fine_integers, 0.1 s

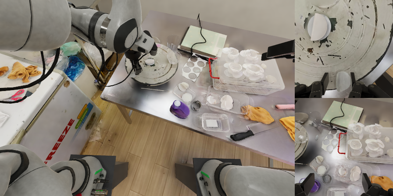R 350 -365 398, 49 1 -87, -3 -100 -4, 89. L 489 90 152, 0 1 -100, -93 -38 -1, 45. Camera 74 9 701, 42 2 -91, 3 -100 -1
34973,-36479,39799,-30117,667,-7968,8917,48867,8956,15173,-25974,17484,45,4537

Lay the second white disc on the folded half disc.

34973,-36479,39802,-30117,666,-7969,8918,47317,10198,15640,-26191,17103,-70,4486
